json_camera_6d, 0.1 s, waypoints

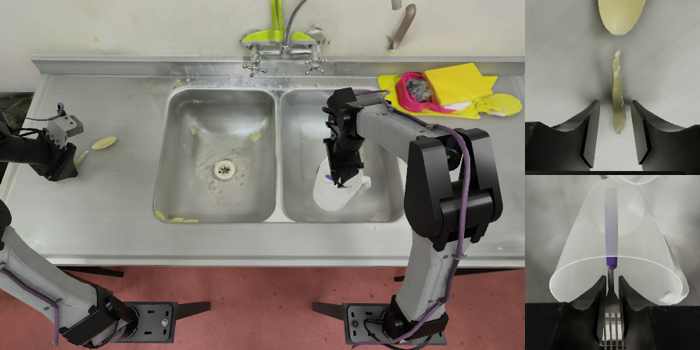R 204 10 782, 2 39 92, 100 -7 0, 14. L -508 -19 764, 26 5 96, 76 61 -24, 38. Camera 870, 0 -38 -92
{"right": {"position": [0.204, 0.010, 0.782], "rotation": [-0.063, -0.917, 0.393, 0.998, -0.066, 0.005], "gripper": 0.014}, "left": {"position": [-0.508, -0.019, 0.764], "rotation": [0.596, -0.793, -0.124, 0.758, 0.607, -0.239], "gripper": 0.038}}

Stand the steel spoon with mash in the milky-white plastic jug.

{"right": {"position": [0.208, 0.027, 0.791], "rotation": [-0.077, -0.897, 0.435, 0.997, -0.078, 0.015], "gripper": 0.000}, "left": {"position": [-0.506, -0.013, 0.772], "rotation": [0.590, -0.799, -0.118, 0.760, 0.598, -0.254], "gripper": 0.000}}
